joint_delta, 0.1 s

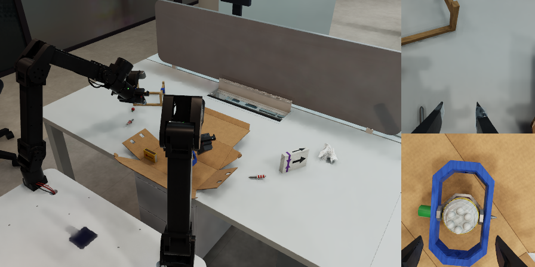R joints 31 108 76 -37 -8 -21, 351 -62 64, 22 31 -93, 80 -59 0, 70. L joints -4 105 69 -13 1 -16, 480 270 98, 65 -6 -76, 14 -97 20, 31. Camera -411 -663 833, 67 48 -57, 58 -81 0

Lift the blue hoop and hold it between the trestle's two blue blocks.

R500503501497499500501 L523550567469454486501
